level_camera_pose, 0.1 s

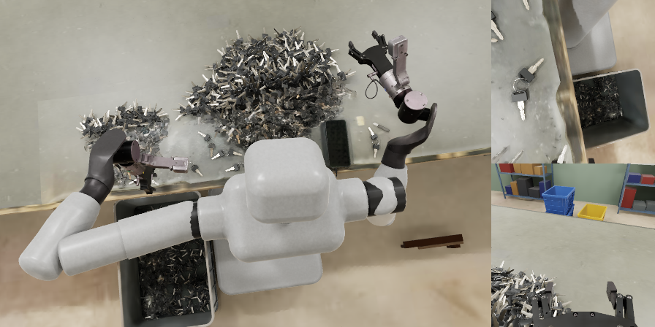R 349 1101 566, -39 24 89, 91 -2 41, 71. L -295 1286 175, 12 97 -19, -3 -19 -98, 41. Camera 1350, 0 98 18, 100 0 0
R587775392461524589591498541071 L426821294512597481497481402041

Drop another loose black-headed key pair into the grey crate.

L433822301510598486500486401041
